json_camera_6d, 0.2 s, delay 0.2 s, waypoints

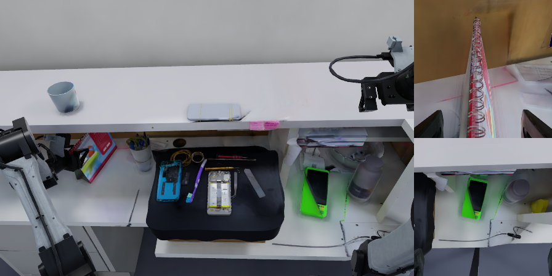R 386 -69 630, 6 30 95, 100 -1 -6, 98. L -467 41 1065, 32 -43 85, 95 17 -27, 62. Camera 872, -3 -74 -67
{"right": {"position": [0.386, -0.069, 0.630], "rotation": [0.012, -0.953, 0.304, 0.998, -0.008, -0.064], "gripper": 0.098}, "left": {"position": [-0.467, 0.041, 1.065], "rotation": [0.025, -0.889, -0.458, 0.948, 0.167, -0.272], "gripper": 0.062}}

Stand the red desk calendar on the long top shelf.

{"right": {"position": [0.386, -0.069, 0.630], "rotation": [0.013, -0.953, 0.303, 0.998, -0.007, -0.064], "gripper": 0.098}, "left": {"position": [-0.471, 0.035, 1.074], "rotation": [0.023, -0.890, -0.455, 0.958, 0.150, -0.245], "gripper": 0.060}}
